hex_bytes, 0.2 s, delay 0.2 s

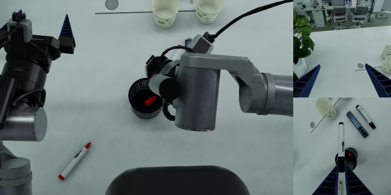R 38 923 274, -12 91 40, 77 34 -54, 16. L -233 895 414, 10 27 96, 99 0 -11, 103. Camera 1129, 0 97 24, 100 0 0

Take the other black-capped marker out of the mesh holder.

8A9A179768279235CAFFF800800800800800800000
